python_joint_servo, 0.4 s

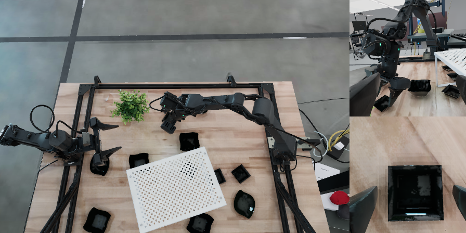R joints -19 130 93 -29 5 9, 183 27 34, 21 37 -90, 87 -49 0, 80. L joints -14 -1 -1 2 -25 8, 19 226 213, 20 -98 5, -97 -21 -11, 80. Camera -292 2 1054, 43 1 -90, 0 -100 -1
right.servo_j([-0.336, 2.271, 1.628, -0.503, 0.083, 0.155])
right.gripper.move(0.080)
left.servo_j([-0.245, -0.014, -0.009, 0.031, -0.442, 0.131])
left.gripper.move(0.080)

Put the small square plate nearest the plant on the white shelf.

right.servo_j([-0.336, 2.286, 1.620, -0.479, 0.085, 0.151])
